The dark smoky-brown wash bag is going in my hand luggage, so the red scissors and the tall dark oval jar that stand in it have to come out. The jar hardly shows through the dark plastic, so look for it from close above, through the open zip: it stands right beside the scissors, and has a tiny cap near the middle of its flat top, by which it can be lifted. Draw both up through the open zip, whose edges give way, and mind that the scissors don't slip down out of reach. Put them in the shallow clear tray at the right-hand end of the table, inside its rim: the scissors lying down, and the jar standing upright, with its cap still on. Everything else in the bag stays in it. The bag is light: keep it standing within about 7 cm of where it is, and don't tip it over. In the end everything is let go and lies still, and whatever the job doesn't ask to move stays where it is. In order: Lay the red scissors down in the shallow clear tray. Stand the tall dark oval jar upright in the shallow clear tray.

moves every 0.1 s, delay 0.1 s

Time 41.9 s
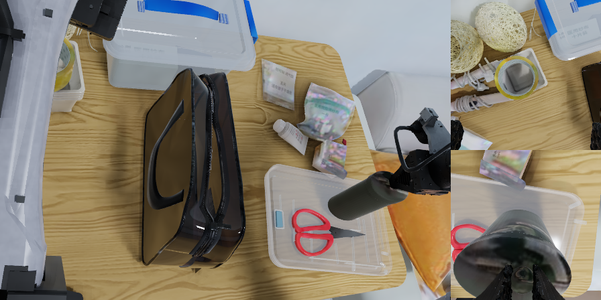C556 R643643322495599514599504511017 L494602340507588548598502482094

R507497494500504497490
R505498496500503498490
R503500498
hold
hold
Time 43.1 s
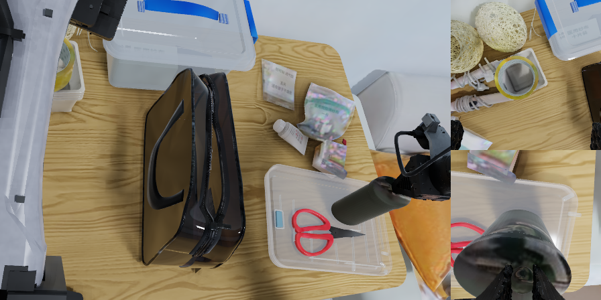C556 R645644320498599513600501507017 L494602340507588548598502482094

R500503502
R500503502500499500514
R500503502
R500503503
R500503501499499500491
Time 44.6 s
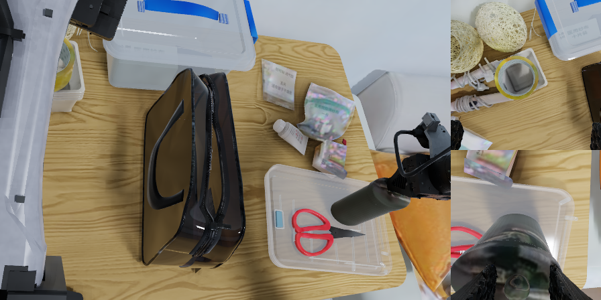C556 R646644321500599515600499507040 L494602340507588548598502482094

R496450494
R494444490
R491445485497500501500
R491464484496500502500
R493481486495500502500
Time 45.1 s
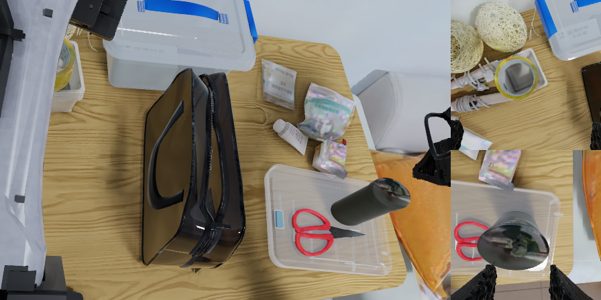C556 R646626321501598519600497508040 L494602340507588548598502482094

R494496488494500503500
R497497492496500502500
R499496496
R500495497
R500495498
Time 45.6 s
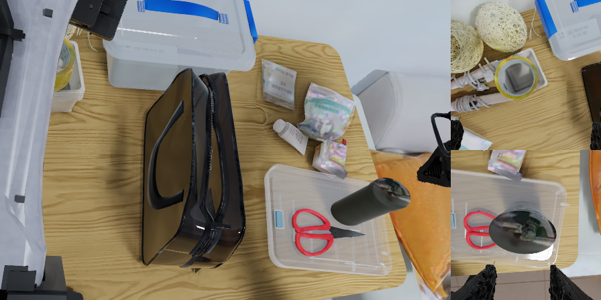C556 R644624319499599515600500508040 L494602340507588548598502482094

R500497499
hold
hold
hold
hold
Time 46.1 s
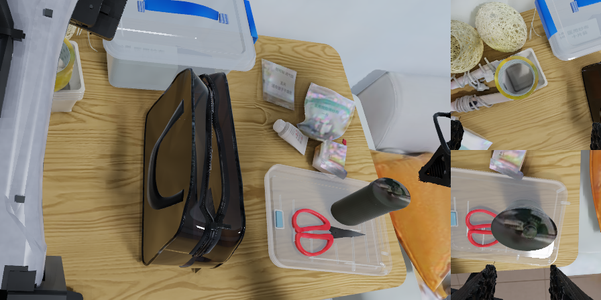C556 R644623318498599514600500508040 L494602340507588548598502482094

hold
hold
hold
hold
hold
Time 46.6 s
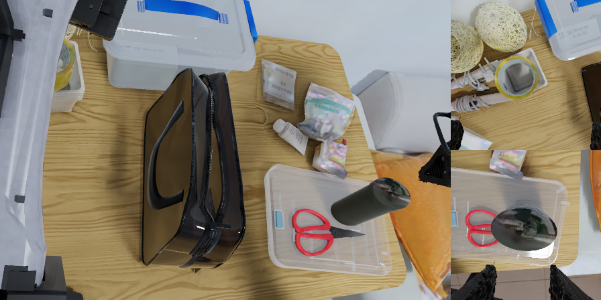C556 R644623318499599514600500508040 L494602340507588548598502482094

hold
hold
hold
hold
hold
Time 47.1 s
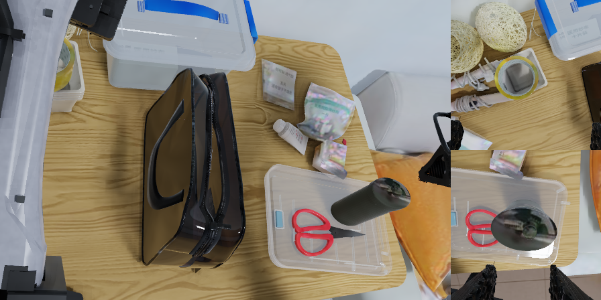C556 R644623318499599514600500508040 L494602340507588548598502482094

done
